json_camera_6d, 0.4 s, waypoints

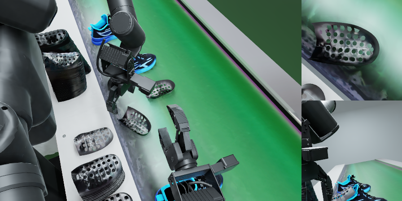R 38 37 596, -28 -76 58, -17 63 76, 108. L -106 16 818, -3 58 81, -47 71 -53, 108. Camera 793, 0 -59 -81
{"right": {"position": [0.038, 0.037, 0.596], "rotation": [0.946, -0.113, 0.304, -0.167, 0.634, 0.755], "gripper": 0.108}, "left": {"position": [-0.106, 0.016, 0.818], "rotation": [0.882, 0.394, -0.257, -0.470, 0.709, -0.525], "gripper": 0.108}}

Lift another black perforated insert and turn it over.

{"right": {"position": [0.038, 0.037, 0.596], "rotation": [0.946, -0.112, 0.304, -0.167, 0.635, 0.755], "gripper": 0.108}, "left": {"position": [-0.094, 0.020, 0.841], "rotation": [0.836, 0.450, -0.315, -0.549, 0.678, -0.489], "gripper": 0.108}}
